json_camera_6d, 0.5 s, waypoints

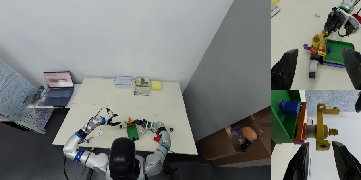R -1 268 952, -97 -18 19, -5 -59 -81, 29. L -131 221 851, 81 3 59, 39 72 -57, 59. Camera 1021, -2 -62 -79
{"right": {"position": [-0.001, 0.268, 0.952], "rotation": [-0.257, 0.790, -0.557, -0.052, -0.587, -0.808], "gripper": 0.029}, "left": {"position": [-0.131, 0.221, 0.851], "rotation": [0.446, -0.693, -0.567, 0.390, 0.720, -0.574], "gripper": 0.059}}

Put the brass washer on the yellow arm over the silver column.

{"right": {"position": [0.037, 0.266, 0.934], "rotation": [-0.364, 0.633, -0.684, -0.010, -0.736, -0.676], "gripper": 0.029}, "left": {"position": [-0.141, 0.271, 0.866], "rotation": [0.520, -0.720, -0.460, 0.447, 0.688, -0.572], "gripper": 0.060}}
